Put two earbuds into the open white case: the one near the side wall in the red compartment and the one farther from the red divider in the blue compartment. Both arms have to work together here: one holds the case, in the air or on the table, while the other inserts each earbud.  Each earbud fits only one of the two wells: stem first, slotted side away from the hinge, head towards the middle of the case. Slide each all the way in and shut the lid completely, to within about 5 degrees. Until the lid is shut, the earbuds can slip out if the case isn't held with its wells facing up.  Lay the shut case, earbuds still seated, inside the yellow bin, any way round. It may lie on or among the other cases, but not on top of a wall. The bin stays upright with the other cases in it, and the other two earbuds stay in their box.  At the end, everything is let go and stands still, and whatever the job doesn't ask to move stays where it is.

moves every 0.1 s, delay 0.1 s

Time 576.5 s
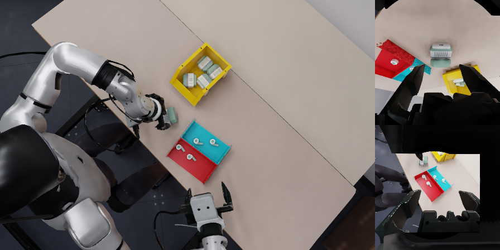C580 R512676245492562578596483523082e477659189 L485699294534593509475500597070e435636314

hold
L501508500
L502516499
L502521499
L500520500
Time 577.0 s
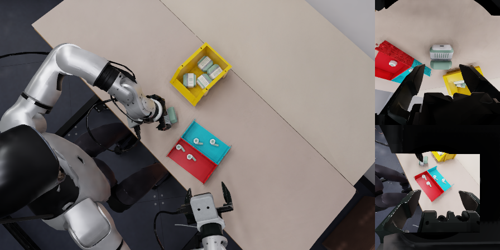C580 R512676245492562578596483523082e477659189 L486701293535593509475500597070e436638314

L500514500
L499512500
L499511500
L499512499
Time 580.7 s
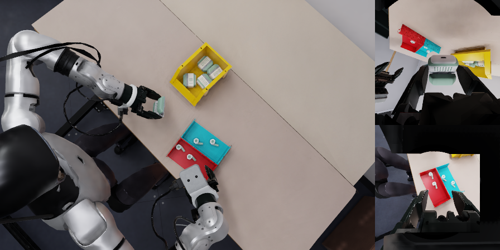C580 R506685254481577561588486545049e484650193 L483687295579558480506525597053e409640323

R494510509494495499491 L503473500496510476490
R495511508493495499494 L502473500496510476490
R494511507493495499492 L502473502496509476490
R494511508493495499495 L501473504496509476490e490514499
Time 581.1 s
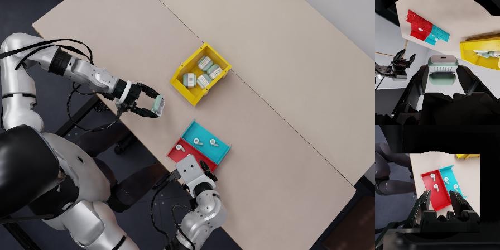C580 R504687258478581555584487552038e487649196 L483680294588535467524529593053e403644322

R493511508493495500493 L501473504496508476490e493515499
R494511508493495500495 L501472505496508476490
R494511507493495500494 L501470504496509475490
R494511507493495499500 L499473505496508476490
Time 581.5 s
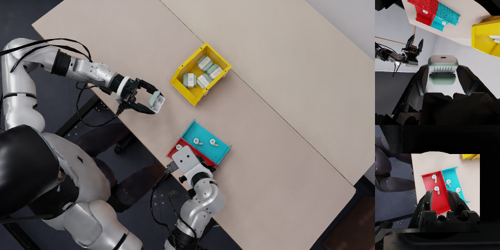C580 R502690261476585547581490558030e490650200 L482674295589510456540528587053e401649322

R494510508494495499500 L498474505496508476490
R494510509494495499500 L498474505496507476490
R494510509493495499500 L497474506495507477490
R495509508493495499500e508498515 L497474508495507477490
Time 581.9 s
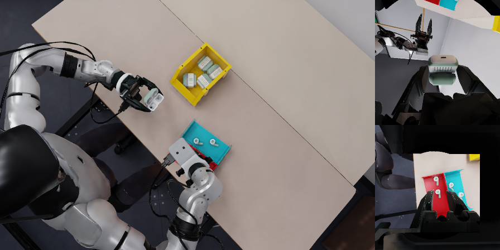C580 R500693264474588540577494564027e492652205 L480667294583484446556521580053e403655321

R496509508493495498500e507497515 L497474509495507477490
R496510507493495499500 L497475509495506478490
R498508505496497499500 L498482508496502485490
R498506504496497499500 L497484508497502486490
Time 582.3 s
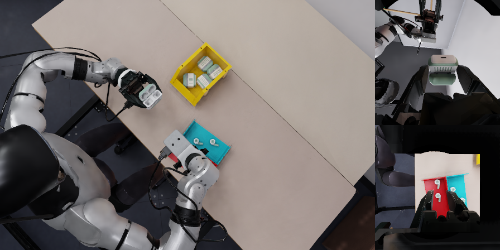C580 R498696266472591531572498570027e495652210 L479660295570461440568512573053e407661320

R499504505497497499500 L497484506497503486490
R498503507497497499500 L498484506497503486490
R500503505e503494507 L498487507498501490490
R500502505498499498500e504493507 L499491506499500494490
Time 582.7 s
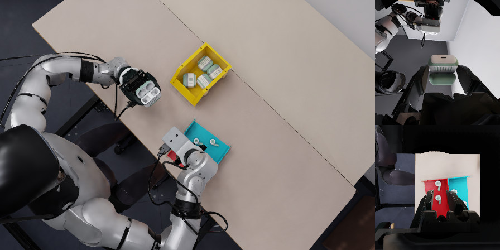C580 R497698268472592526569500572027e496653213 L478657296561450439573505569053e410664319

R498503506497498499500 L500493505499499497490
R496504507497497500500 L500494503
R498503506498497499500 L500494503
R501501503 L500495503
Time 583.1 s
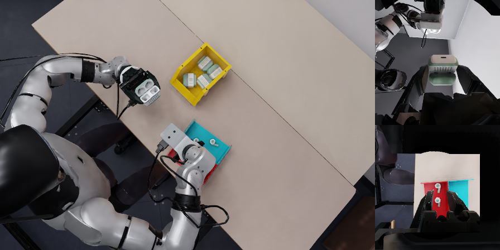C580 R496699269471593523567502574027e496652216 L478656296560448439573503568053e411664319

R502499503 L500496502
R502498503 L500497501
R501498503 L500498500
R501497503
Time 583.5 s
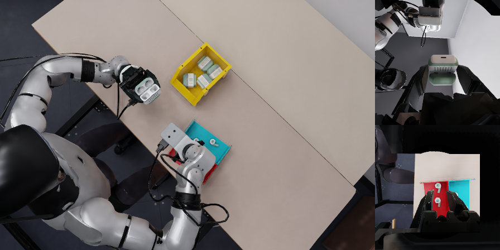C580 R496700269472593521567503574027e497652217 L478655297560447440572503569053e411664319

R501497503
R501498502
hold
hold
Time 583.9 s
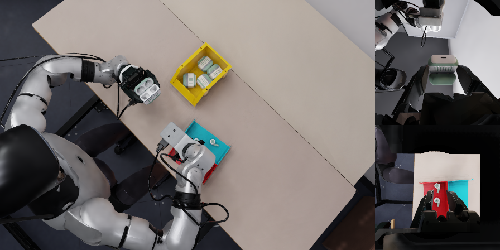C580 R496700270472594522566502575027e497652217 L478655297559447440573503569053e411664319

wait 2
R496510501497499497500
R493519501494497493500
R493517500494497494500
R496517498496498495500
R498517499498499497500
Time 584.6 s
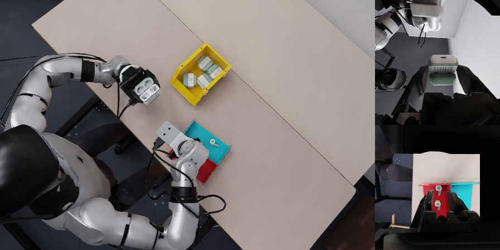C580 R494704270477596516564503576027e497654219 L477655297559447439573503569053e411664319

R498515499
R499514499
R500513499
R500512499
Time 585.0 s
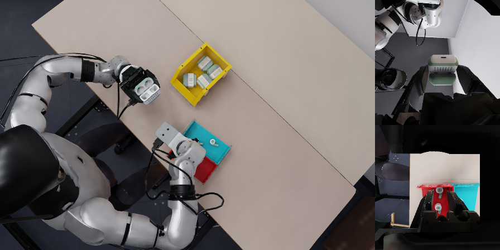C580 R494709270479597515564502577027e496655220 L478655297559447439573503569053e411664319

R500510499
R500509499
R499509499
R500508499
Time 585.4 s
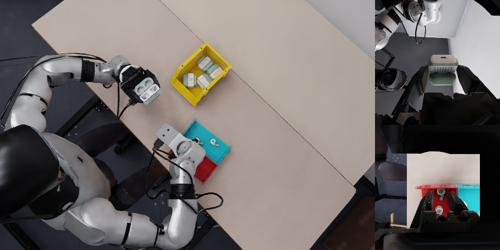C580 R494712270479597515564502577027e496657220 L477655297559447439573503569053e411664319

R500506499
R500503499
R499502499
R499501499
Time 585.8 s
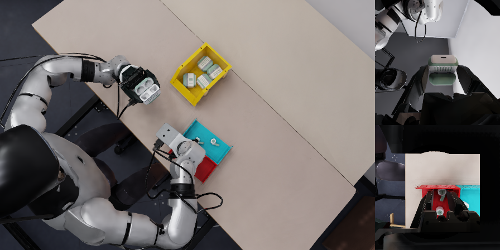C580 R494713270479597515564502577027e496657220 L477655297559447439573503569053e411664319

R499501499499500500484
R499501499499500500484
R498501498499500500491
R498501498499500500494
